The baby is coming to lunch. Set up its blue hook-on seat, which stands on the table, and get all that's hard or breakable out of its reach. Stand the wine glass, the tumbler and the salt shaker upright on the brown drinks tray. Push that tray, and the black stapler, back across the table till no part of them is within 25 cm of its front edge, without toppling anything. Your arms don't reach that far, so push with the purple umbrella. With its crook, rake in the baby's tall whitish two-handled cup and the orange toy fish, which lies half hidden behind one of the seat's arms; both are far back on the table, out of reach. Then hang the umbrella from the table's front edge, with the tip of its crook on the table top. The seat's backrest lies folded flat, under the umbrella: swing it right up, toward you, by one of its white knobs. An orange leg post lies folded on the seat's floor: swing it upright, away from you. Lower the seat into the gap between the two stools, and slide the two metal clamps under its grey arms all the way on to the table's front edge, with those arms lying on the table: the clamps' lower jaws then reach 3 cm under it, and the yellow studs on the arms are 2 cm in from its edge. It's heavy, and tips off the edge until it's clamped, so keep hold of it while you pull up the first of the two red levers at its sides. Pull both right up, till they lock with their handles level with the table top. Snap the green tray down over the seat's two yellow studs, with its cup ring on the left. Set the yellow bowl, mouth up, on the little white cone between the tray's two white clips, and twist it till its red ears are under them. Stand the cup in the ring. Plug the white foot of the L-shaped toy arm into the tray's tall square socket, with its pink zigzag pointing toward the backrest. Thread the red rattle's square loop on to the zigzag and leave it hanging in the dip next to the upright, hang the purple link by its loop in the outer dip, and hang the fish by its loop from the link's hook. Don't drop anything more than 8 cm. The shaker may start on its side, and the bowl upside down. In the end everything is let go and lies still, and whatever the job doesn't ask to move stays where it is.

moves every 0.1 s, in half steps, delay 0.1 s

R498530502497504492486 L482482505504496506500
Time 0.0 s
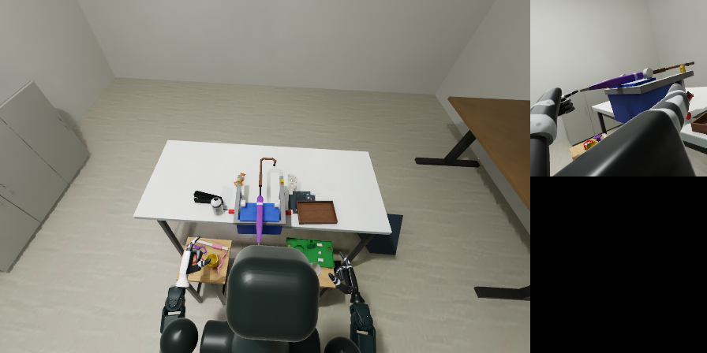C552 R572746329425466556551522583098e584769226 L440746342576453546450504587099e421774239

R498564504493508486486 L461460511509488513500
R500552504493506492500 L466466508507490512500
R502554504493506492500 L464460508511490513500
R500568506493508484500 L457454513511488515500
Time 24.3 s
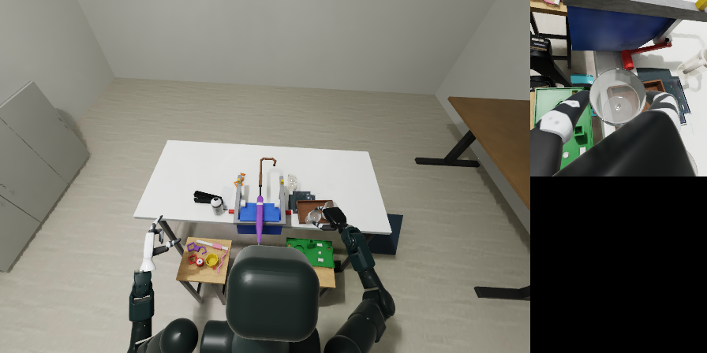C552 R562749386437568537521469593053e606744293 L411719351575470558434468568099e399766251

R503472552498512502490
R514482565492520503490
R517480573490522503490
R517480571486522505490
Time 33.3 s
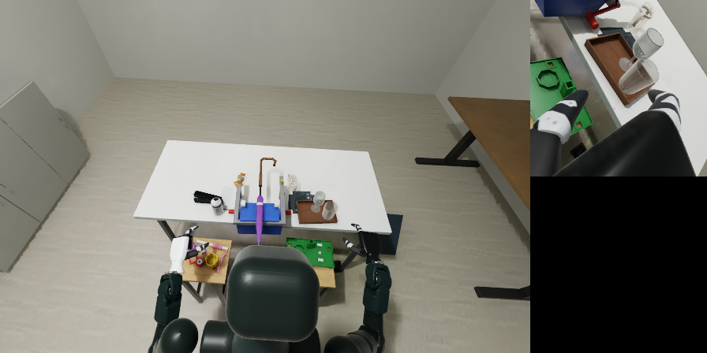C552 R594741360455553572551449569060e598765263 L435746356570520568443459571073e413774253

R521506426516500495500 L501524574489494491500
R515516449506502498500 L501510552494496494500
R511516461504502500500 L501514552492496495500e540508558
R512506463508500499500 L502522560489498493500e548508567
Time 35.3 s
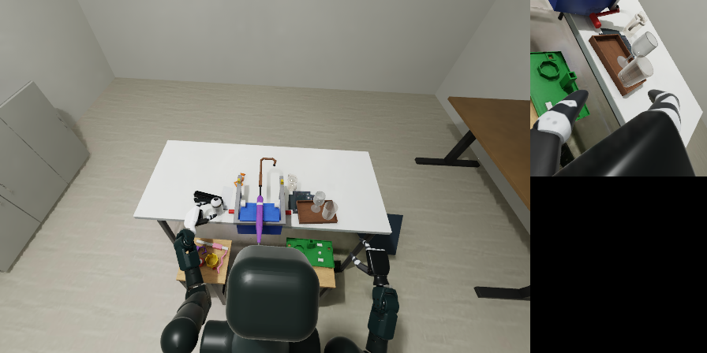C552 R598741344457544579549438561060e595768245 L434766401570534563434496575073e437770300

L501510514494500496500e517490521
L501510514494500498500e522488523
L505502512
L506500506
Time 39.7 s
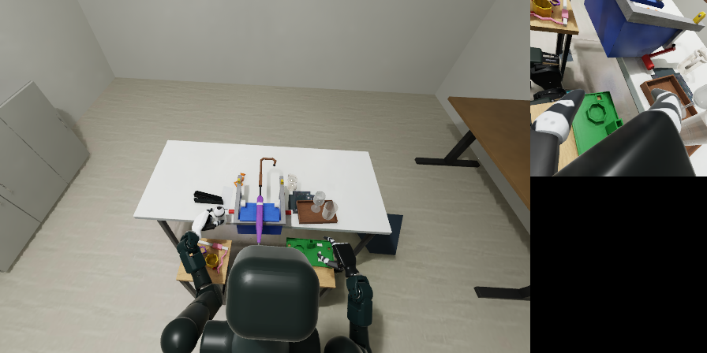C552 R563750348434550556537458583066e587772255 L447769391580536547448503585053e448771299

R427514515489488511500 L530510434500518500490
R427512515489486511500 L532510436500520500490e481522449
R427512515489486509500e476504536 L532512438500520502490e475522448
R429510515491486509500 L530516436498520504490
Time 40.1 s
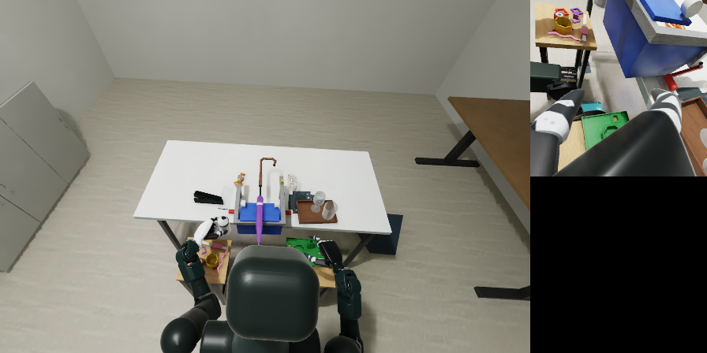C552 R549753350426550545531466589066e582774261 L454771378587535536460504592053e447775290

R429510513491486509500 L526516436498518502490
R429512515489488509500 L534514440500520500490
R425512515489486509500 L540512443500520500490e473512452
R425510513489486511500 L543512445500520500490e465512452
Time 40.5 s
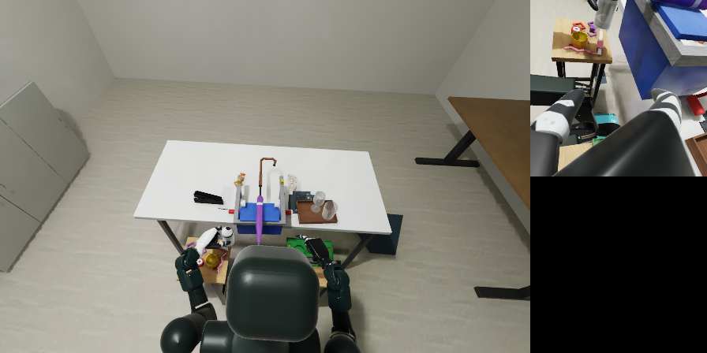C552 R536756352420549533523474594066e577775266 L460774367590535524473506596053e444778282

R425512513489486509500 L533512454498518502490
R423512513489486509500 L524508464498514502490
R423512513489486509500 L524502472500512500490
R423510513489486509500 L517498485502508498490e473502484
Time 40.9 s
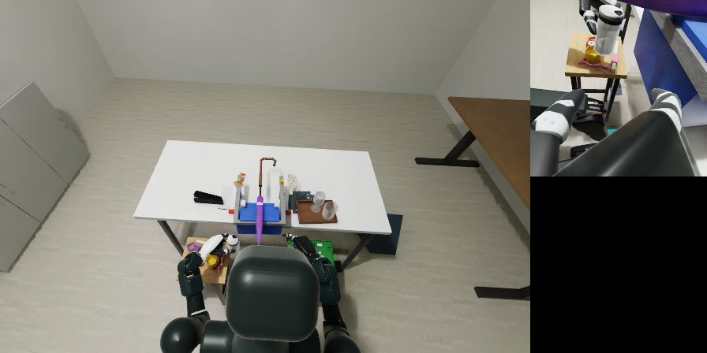C552 R522759354414546522515483597066e570775272 L467776359592536513483508598053e440779276

R421510511489486509500 L508496493e465500486
R421510511489484511500
R421508511489484511500
R419508513489484509500 L500494500
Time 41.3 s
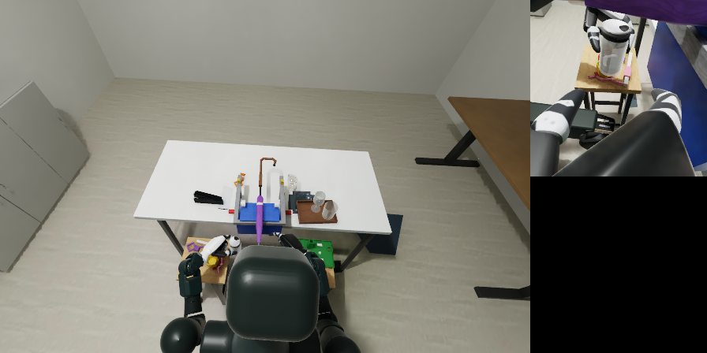C552 R508763356410543510507492599066e562775278 L468777357593536510486508599053e436779275

R419506511491486509500 L502492500
R423504511493486509500 L500494500e482498495
R430504509493486509500 Le480498495
R442502508492488507500
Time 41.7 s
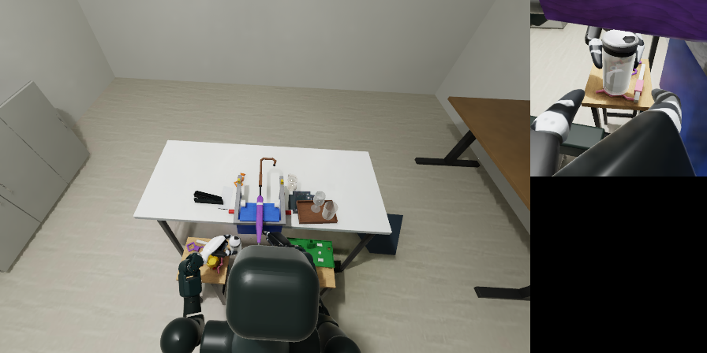C552 R494766358408538498498499600066e555773283 L468776357593535511486507599053e435779274

R452500507494490506500
R462498504498492504500
R468500502498494502500
R472500502498496502500
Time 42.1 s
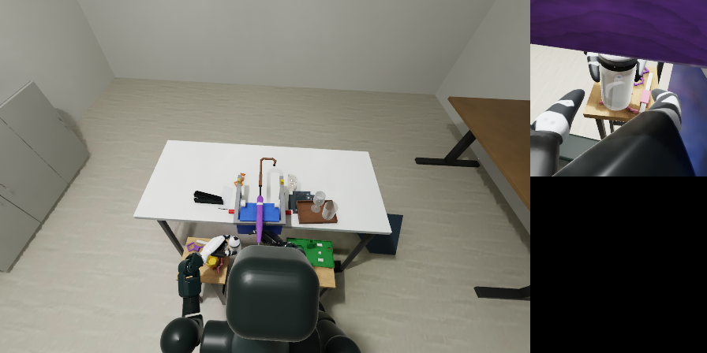C552 R487767359407535492492503600066e551772287 L468776357593536510486507599053e434779274

R476500502498496502500
R478500499498496502500
R480500501498496502500e503494514
R480500501498494502500e505492516
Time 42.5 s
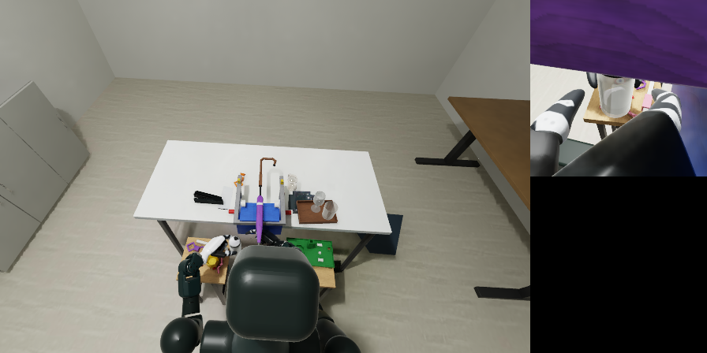C552 R483767360406533489490504599066e549771288 L468776357593535510486507599053e434779274

R486504503
R494502504
hold
hold
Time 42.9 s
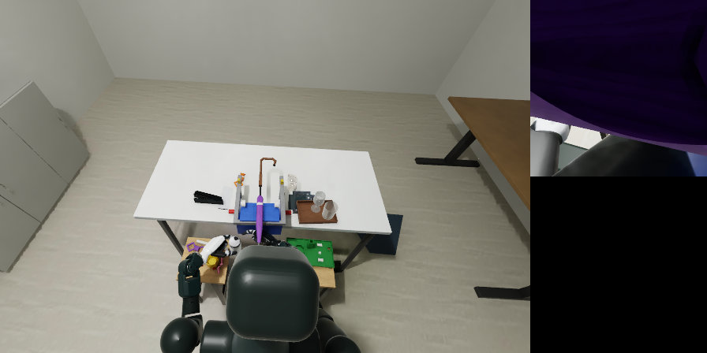C552 R480767359406532487488505599066e548770290 L468776357593535511486507599053e434779274

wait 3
R486504499
R472508498498500500500
R478506495
R474502494
R476502496
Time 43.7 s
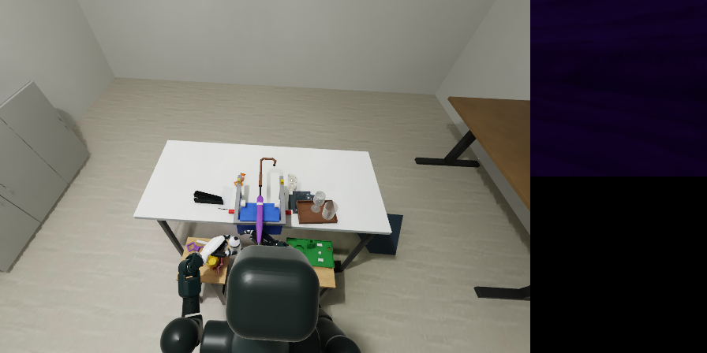C552 R477768360406532487488506599066e547770290 L468776357593535511486507599053e434779274

R474504494e498498504
R480502495e504498506
R490504499
R492502503
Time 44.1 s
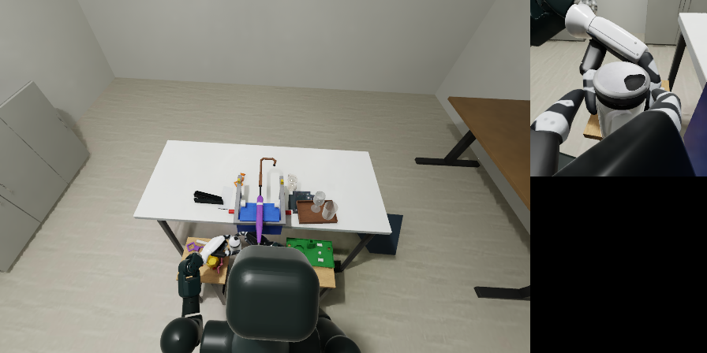C552 R471768358406532485486505599066e545770290 L468776357593535511486507599053e434779274

R488504499
R486504499
R486502499
R492502499498500498470e506498506
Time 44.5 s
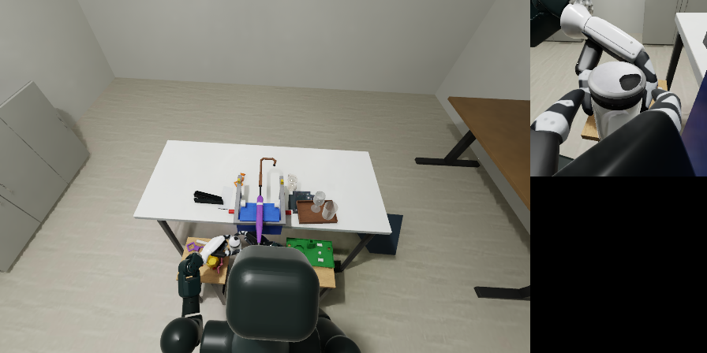C552 R471769358406532487487505599066e545769290 L468776357593535511486507599053e434779274

R496502498500500498470e511498507
R502500502500502498488
R502502500500500498494
R502504500498500498494
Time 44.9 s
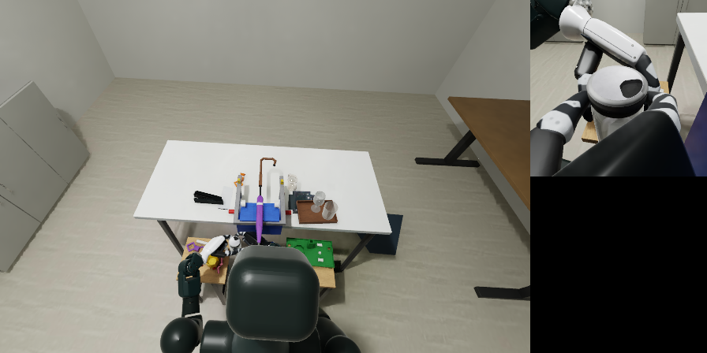C552 R469769358406532486487505599050e545769291 L468776357593535511486507599053e434779274

R502504500498500498494
R502502502500502500504
hold
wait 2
L500500500500500502528
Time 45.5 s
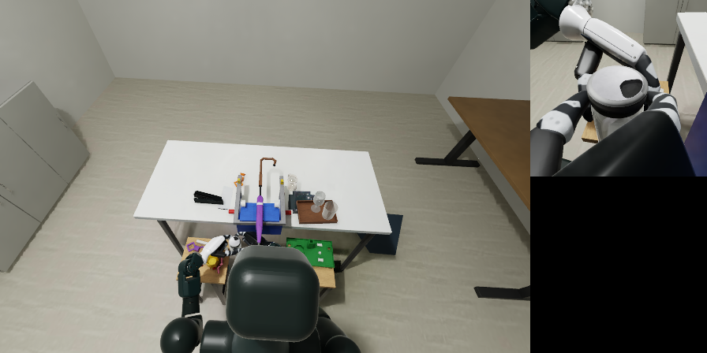C552 R469769358406532486487506599050e545769291 L468776357593535511486507599053e434779274

L500500500500500502528
L502500500500500500515
R498496498
R498494498
